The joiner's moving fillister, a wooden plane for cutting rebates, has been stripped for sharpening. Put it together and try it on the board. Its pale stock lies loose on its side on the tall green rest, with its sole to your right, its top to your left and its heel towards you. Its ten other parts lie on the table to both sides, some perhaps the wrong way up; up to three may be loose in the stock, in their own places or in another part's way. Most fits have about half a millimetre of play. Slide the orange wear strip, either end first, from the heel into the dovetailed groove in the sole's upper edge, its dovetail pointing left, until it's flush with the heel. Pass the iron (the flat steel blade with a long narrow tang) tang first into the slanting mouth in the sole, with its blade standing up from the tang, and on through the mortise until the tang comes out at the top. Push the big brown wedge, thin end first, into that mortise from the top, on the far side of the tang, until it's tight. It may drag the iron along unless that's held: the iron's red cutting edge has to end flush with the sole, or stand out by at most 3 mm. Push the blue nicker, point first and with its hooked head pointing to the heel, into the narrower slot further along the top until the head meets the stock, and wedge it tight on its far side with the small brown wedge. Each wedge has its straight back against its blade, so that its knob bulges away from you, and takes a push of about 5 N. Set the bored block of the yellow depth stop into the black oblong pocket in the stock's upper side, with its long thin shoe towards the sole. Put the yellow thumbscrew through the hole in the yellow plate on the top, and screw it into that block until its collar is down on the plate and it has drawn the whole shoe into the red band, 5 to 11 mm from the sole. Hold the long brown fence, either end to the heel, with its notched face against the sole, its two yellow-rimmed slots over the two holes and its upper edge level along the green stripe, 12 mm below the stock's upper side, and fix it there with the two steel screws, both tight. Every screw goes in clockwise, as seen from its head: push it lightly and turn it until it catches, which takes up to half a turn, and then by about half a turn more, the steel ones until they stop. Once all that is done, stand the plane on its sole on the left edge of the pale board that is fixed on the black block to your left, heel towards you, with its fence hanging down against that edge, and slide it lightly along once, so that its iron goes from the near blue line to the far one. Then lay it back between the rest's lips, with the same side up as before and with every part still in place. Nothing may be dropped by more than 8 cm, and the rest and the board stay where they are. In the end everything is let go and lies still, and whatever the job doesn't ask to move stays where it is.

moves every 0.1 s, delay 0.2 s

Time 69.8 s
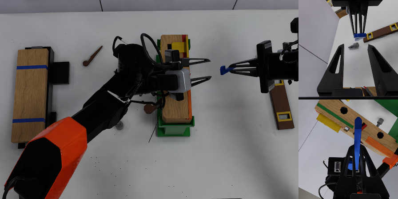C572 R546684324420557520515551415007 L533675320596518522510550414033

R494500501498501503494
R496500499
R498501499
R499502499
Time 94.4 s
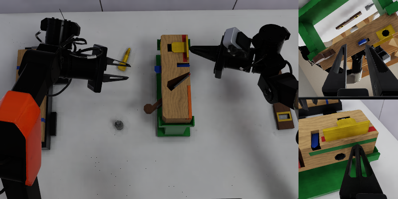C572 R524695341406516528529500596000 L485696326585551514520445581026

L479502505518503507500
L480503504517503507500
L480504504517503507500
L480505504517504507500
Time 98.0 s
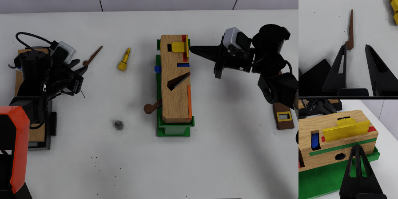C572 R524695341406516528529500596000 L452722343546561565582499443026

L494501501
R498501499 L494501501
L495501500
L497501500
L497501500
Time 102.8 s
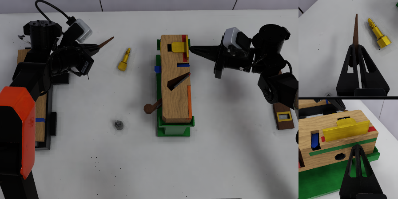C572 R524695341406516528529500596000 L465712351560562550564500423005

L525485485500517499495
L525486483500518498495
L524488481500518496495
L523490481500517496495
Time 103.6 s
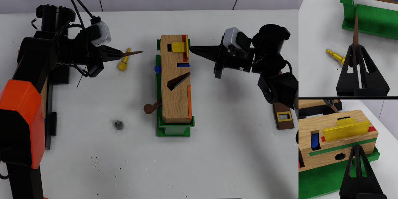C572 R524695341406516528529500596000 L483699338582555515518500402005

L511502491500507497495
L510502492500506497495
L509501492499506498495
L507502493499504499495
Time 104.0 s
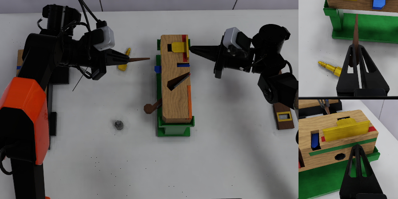C572 R524695341406516528529500596000 L487698334586551507508501400005

L507503494500504498495
L507502493500505497495
L507502492499505498495
L505503495499503499495
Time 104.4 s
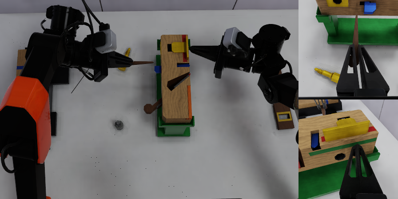C572 R524695341406516528529500596000 L489697332588548502502502400005

L504502498
L503502499
L502502499
L502502498
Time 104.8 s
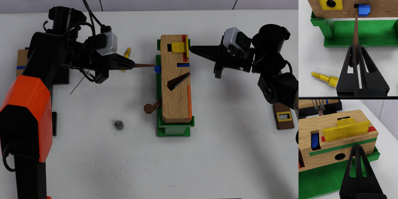C572 R524695341406516528529500596000 L490698331588547500500501400005

L502501499
hold
hold
hold
hold
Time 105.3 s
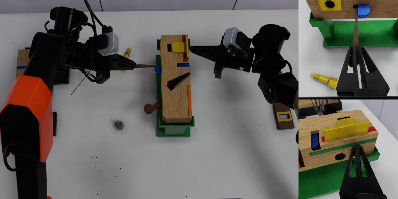C572 R524695341406516528529500596000 L490698331588547500499501400005

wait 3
L503499499499500499495
L505497499
L504497500
L502498500
hold
hold
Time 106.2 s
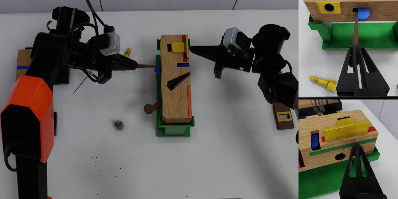C572 R524695341406516528529500596000 L492698331589547499499500400005

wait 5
R498500499
hold
hold
hold
L501500500
L502499501
R498501499 L504499501
L506499500
L506500499
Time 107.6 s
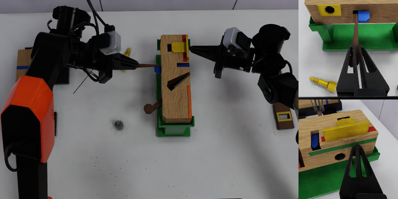C572 R524695341406516528529500596000 L492697331589546499499500400005

L506501499
R498501499 L505501498
R498501499 L505501498
R498501499 L502501498
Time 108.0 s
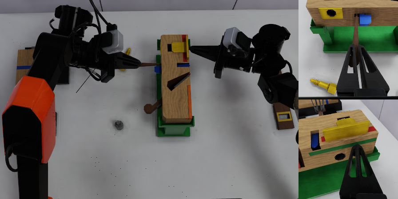C572 R524695341406516528529500596000 L494697331589546500500500400005

R498501499
R498501499
R498501499
R498501499
R498501499
R498501499
R498501499
R498501499
R498501499
R498501499
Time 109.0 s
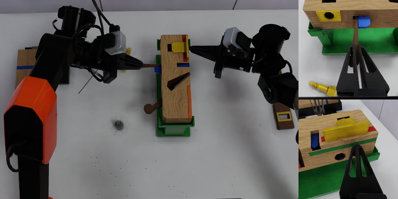C572 R524695341406516528529500596000 L495697331589546499499500400005

R498501499 L504499500
R498500499 L508497500
R498501499 L507498499
R498500499 L508499498
R498500499 L508498499
R498500499 L508499498
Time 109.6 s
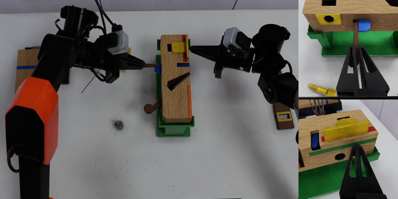C572 R524695341406516528529500596000 L497697331589546499499499400005

L508499498
R498500499 L509498498
R498500499 L509498498
R498500499 L506499499
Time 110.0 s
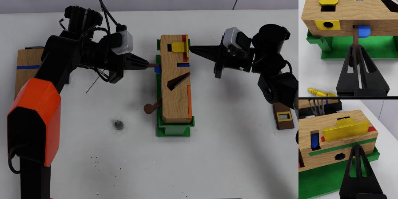C572 R524695341406516528529500596000 L499696330589546499500499400005

R498500499 L503499499
L502499499
R498500499 L502499499
R498500499 L502499499
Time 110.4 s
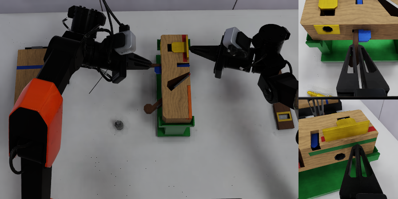C572 R524695341406516528529500596000 L500696330589546499499500400005

R498500499 L502500499
R498500499
R498500499
R498500499
R498500499
R498500499
R498500499
R498500499
R498500499
R498500499
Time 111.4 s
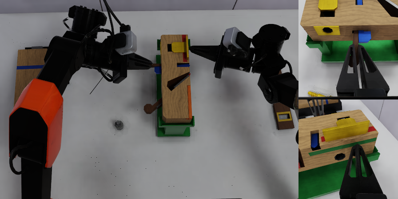C572 R524695341406516528529500596000 L501696330589547500499500400005

R498500499 L500500500500500500514
R498500499 L500500500500500500510
R498500499 L500500500500499500506
R498500499 L498500501
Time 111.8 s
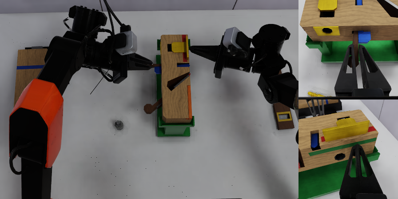C572 R524695341406516528529500596000 L501696330589546499499500400015

L498499501
R498500499 L498498502
R498500499 L491502503
R498501499 L485506504
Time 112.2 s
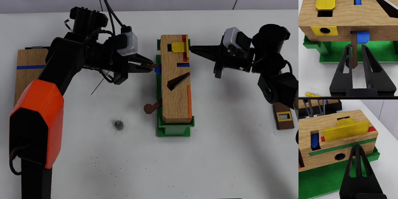C572 R524695341406516528529500596000 L501696330589546499499499400015

R498500499 L481508504
R498501499 L480508505
R499501499 L480508505
R499501498 L480509506
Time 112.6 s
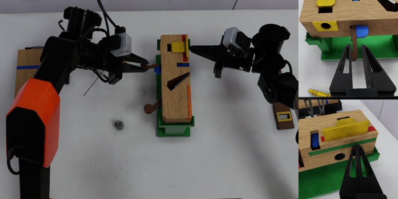C572 R524694342405516528529500596000 L497696330589545498497502400015

R499501498 L487508504498499501485
R500501499 L494506503498499500485
L498503502
L499501501
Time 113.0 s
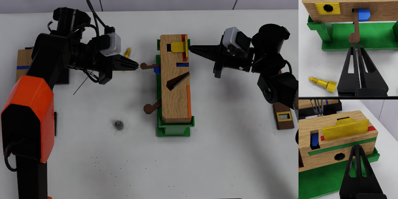C572 R524694342405516528529500596000 L492699331589546499499500400000

L499501502
L499501502
L504500500
L509498498501500501500
L512498497
L513497496
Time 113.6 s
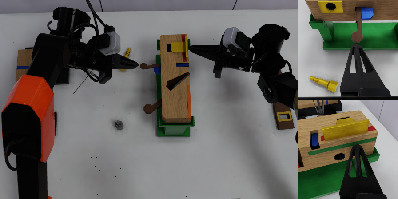C572 R524694342405516528529500596000 L492699332589546500500499400000

L511497496
L509498495499502500500
L508499496
L509499497
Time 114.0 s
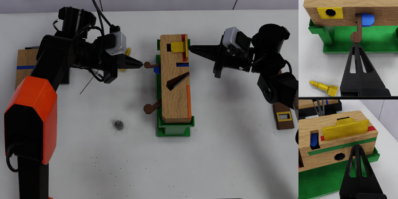C572 R524694342405516528529500596000 L495699331588547500500500400000

L510498496
L512497496
L512497495
L510498495
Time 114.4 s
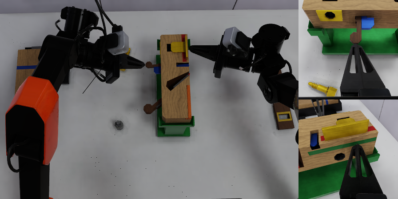C572 R524695342405516528529500596000 L496698331588547500501499400000

L508498495
L508498496
L508498496
L508499495
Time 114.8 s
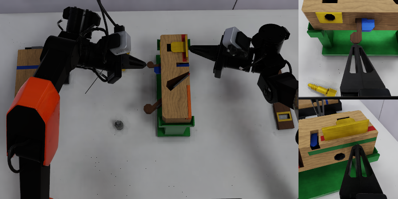C572 R524695342406516529529500596000 L497698331588548500501499400000

L507498495
L507498495
L507498496
L507499496
L506499496
L506499496
L507499495
L506498496
L506498496
L506499496
L506498496
L496496498501501499500
L485493500502500498500
L473490506502495500540
L462489515504489503540
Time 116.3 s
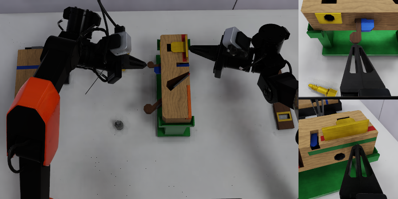C572 R524695342406516529529500596000 L497698330589546499499500400000

L470492513503491502531
L473497514502488504511
L471503518502484506500
L472509518502482507500
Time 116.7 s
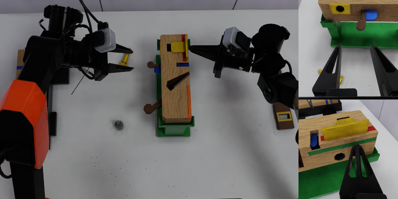C572 R524695342406516529529500596000 L487695334587549510510504401041

L473511517501480507500
L479515512500481506500
L483517509500482505500
L485518507499482504500
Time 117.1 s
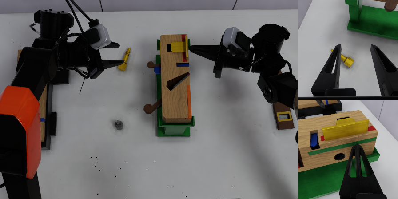C572 R524695342406516529529500596000 L480700341576556531534506406041

L485518506499481504500
L487518503500481502500
L489518500500482501500
L489518497500481500500
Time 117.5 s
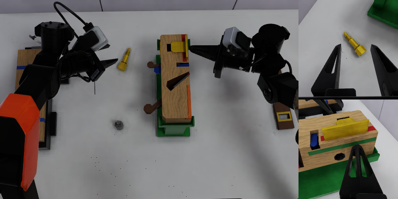C572 R524695342406516529529500596000 L475707344565560547555507417041

L490517496501481500500
L492515493501482499500
L494514491501482497500
L496513488502483496500
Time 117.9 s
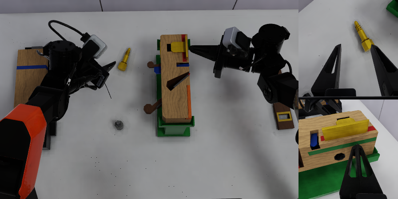C572 R524695342406516529529500596000 L471714344550559563575507434041

L497514486502483496500
L502514485502486496500
L506513487501489496500
L506512489501492497500
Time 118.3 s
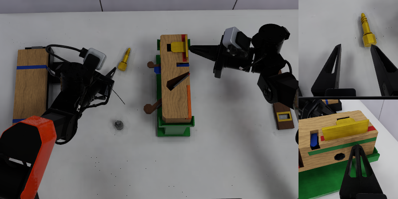C572 R524695342406516529529500596000 L471719340535553577590503457041

L503509493500495499500
L502509495499497500500
L502506497500497500500
L502506497500497500500
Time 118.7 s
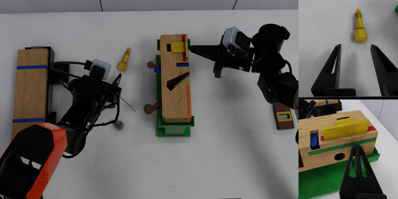C572 R524695342406516529529500596000 L474721337531551580593501463041

L502507497499497500500
L502507498499497500500
L502507498
L500506499
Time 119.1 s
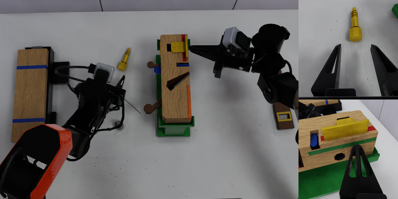C572 R524695342406516529529500596000 L476722335530550581594500466041

L497504500
L495503501
L495502501
L495502501
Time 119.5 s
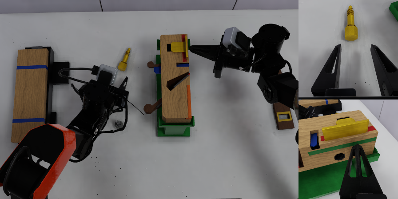C572 R524695342406516529529500596000 L478723335530550581594500466041

L495502501
L495502501
L496502500
L498501500
hold
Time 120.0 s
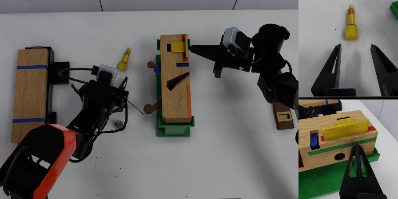C572 R524695342406516529529500596000 L477723335529550581594500466041

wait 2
L501504511501499499500
L502509521
L502513523
L502514519499499500500
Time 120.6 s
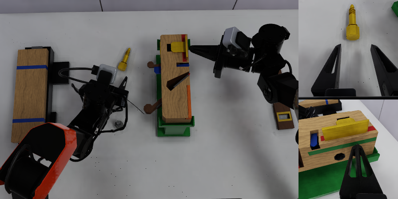C572 R524695342406516529529500596000 L477724337529550582594500467041

L503512515
L504509513
L502506508
L501503503
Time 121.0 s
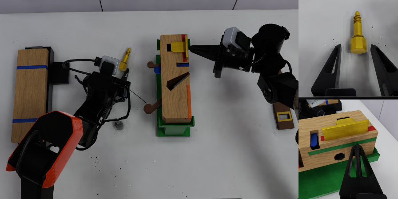C572 R524695342406516529529500596000 L478727343528549582595499468041

L501501501500500500460
L501500501500500500460
L501500501500500500473
L501499500500501500479
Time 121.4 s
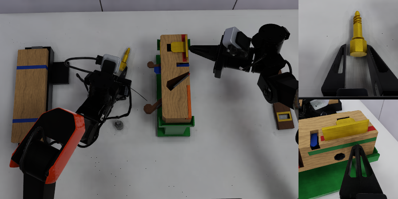C572 R524695342406516529529500596000 L479729345528550582595499468022

L501499500500500500479
L500500500500500500479
L500490500
L500480500
L500474500
L500466502503500499490
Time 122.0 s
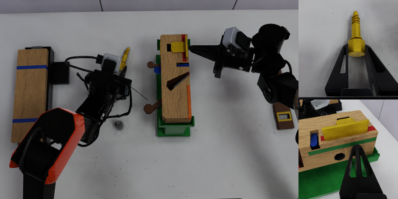C572 R524695342406516529529500596000 L479729344527552581595499468022

L501474503504500499490
L501484502503500499490
L500493501
L500496501
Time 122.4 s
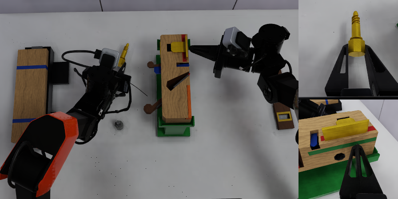C572 R524695342406516529529500596000 L479721344528551581595499468022

L500495501
L500495501
L501495501
L500497501
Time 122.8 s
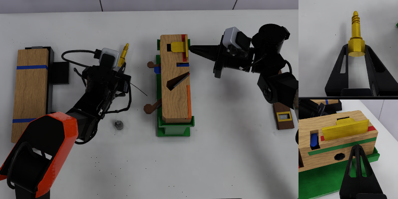C572 R524695342406516529529500596000 L479721344528551581595499468022

hold
hold
hold
hold
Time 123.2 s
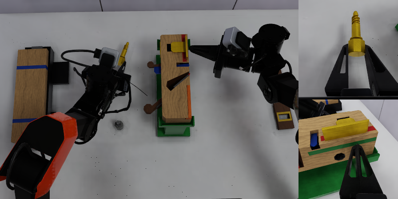C572 R524695342406516529529500596000 L479720345528551582595499468022

L500500502499504503490
L499500505498508505490
L497499507497512507490
L495499507496514508490
L494497507497515507490
L495496506497516506490
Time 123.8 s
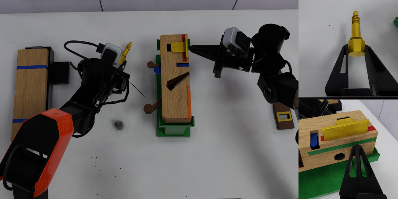C572 R524695342406516529529500596000 L479720346535556575589506454022

L495495505497516505490
L496494504498516504490
L497492502499516502490
L498491501499517502490
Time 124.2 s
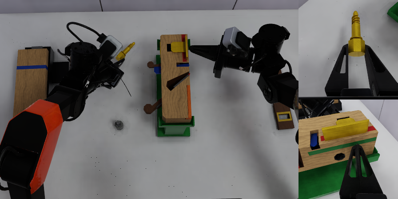C572 R524695342406516529529500596000 L479717347549562561571512431022

L500489500500517501490
L501488499501517499490
L502488497502517498490
L503488497502517498490
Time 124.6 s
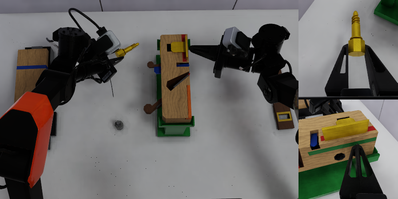C572 R524695342406516529529500596000 L480712347562562549553514416022

L505487496502516497490
L506486496502516496490
L507486495503516495490
L509486495504516495490
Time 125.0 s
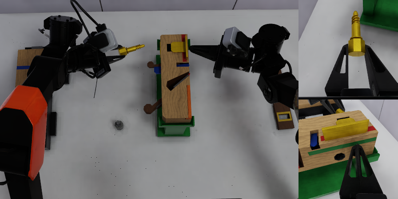C572 R524695342406516529529500596000 L482706345575557535531517406022

L510489494504515494490
L511490494503514494490
L510494494502511495490
L509496496501508496490
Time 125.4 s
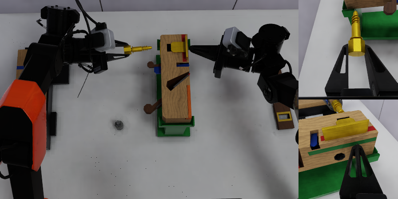C572 R524695342406516529529500596000 L487697341586547519508524403022

L506501497499504498490
L503503499
L501504499
L501502498
